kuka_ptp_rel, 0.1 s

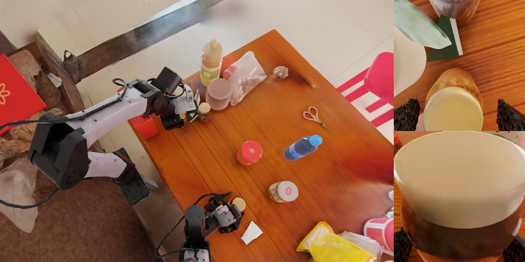R joints 58 104 13 54 54 32, 263 -72 19, 93 -4 -35, -3 -100 1, 75. L joints 20 79 49 -44 12 36, 270 290 68, 31 -11 -94, -32 -95 1, 66. Camera 152 -1 796, 19 27 -94, 82 -57 0

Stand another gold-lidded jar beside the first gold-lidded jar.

R: PTP_REL {A1 -0.02, A2 -0.13, A3 0.11, A4 -0.21, A5 -0.02, A6 -0.02}
R: GRIP(76.1)
L: PTP_REL {A1 0.00, A2 -0.01, A3 0.06, A4 -0.07, A5 0.00, A6 0.00}
L: GRIP(64.4)
